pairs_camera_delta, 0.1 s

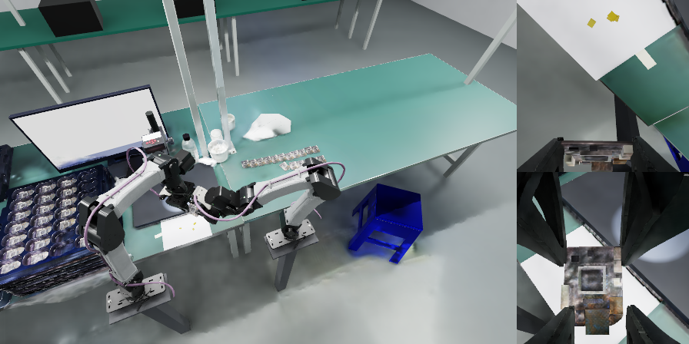R -219 143 961, -77 15 63, 34 -73 59, 28. L -266 131 967, 16 67 73, 33 -73 60, 36. Camera 1021, 0 -62 -78

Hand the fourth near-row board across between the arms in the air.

R: position x=+34 y=-8 z=+6 rotation rx=+0.1 ry=+0.6 rz=-0.5 grip=+1 | L: position x=-7 y=+3 z=-5 rotation rx=+0.3 ry=+0.1 rz=-0.1 grip=-5
